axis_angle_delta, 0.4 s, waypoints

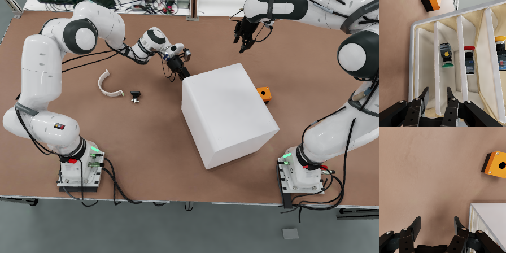R 512 -224 233, -6 17 -98, -93 -38 -1, 63. L 344 1 122, -74 -62 -28, -26 -11 96, 36. Camera -303 7 1066, 41 0 -91, 3 -100 1

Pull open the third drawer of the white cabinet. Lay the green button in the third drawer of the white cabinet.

left position: -0.2 0.5 0.1; rotation: 0.94 -0.17 -0.30 2.8; gripper: 3.6
